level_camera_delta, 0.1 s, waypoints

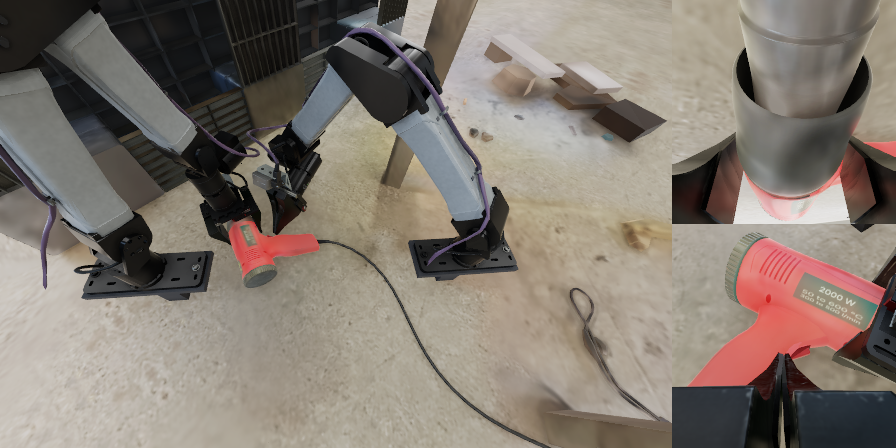R -123 511 300, -47 33 -82, -85 6 51, 0. L -209 545 303, 13 99 -4, 86 -10 50, 70. Camera 572, 4 85 53, 100 -4 0

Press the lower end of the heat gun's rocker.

R510475491512501494500 L500500500501500499460
